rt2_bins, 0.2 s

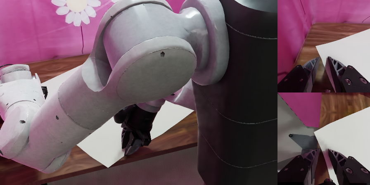R 238 166 18, -2 38 -92, 100 4 0, 25. L 560 431 14, 72 3 -69, 4 -100 0, 24. Camera -393 335 704, 76 -24 -60, -30 -95 0

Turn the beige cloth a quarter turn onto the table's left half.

0 128 128 128 128 128 128 255 128 128 128 128 128 128 255
